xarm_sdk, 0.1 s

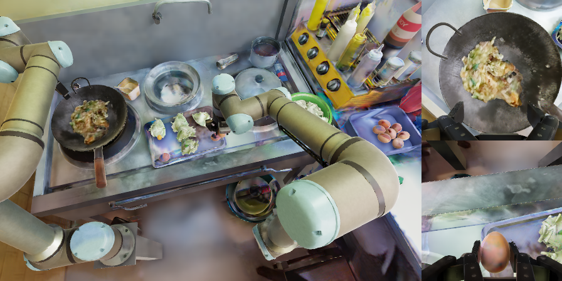R 402 -105 159, 0 0 -100, 0 100 0, 41. L 577 549 291, 0 -1 -100, -64 -77 0, 87. Camera -105 -26 1051, 47 -3 -88, -9 -100 -2
right.set_servo_cartesian([402.1, -105.3, 159.3, 179.9, 0.1, -179.9])
right.set_gripper_position(399)
left.set_servo_cartesian([576.8, 549.1, 291.3, 179.8, -0.3, -39.5])
left.set_gripper_position(843)

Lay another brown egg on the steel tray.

right.set_servo_cartesian([412.4, -49.4, 111.8, 179.9, -0.1, -181.0])
right.set_gripper_position(13)
left.set_servo_cartesian([576.9, 549.0, 291.1, 179.8, -0.2, -39.4])
left.set_gripper_position(849)
